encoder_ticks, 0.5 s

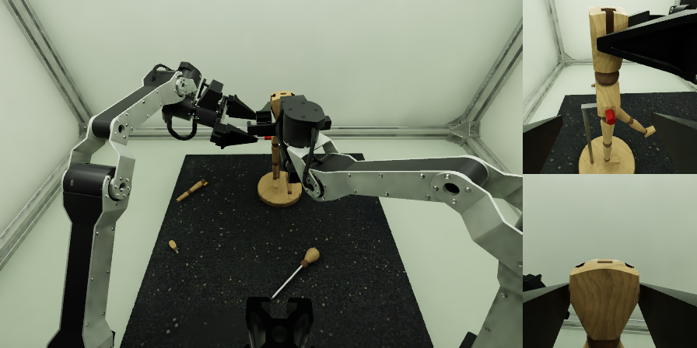R joints 42 106 70 37 35 0, 471 -17 287, 99 12 -1, 12 -99 -1, 57. L joints -8 135 129 -62 68 67, 471 50 227, -2 -94 -34, -100 2 0, 88. Camera -44 9 591, 70 4 -71, 3 -100 -3
2521,3248,2847,2463,2445,2044,57,1953,3585,3512,1345,2826,2812,88

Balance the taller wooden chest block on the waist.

2521,3251,2843,2473,2445,2044,49,1953,3585,3512,1345,2826,2812,88
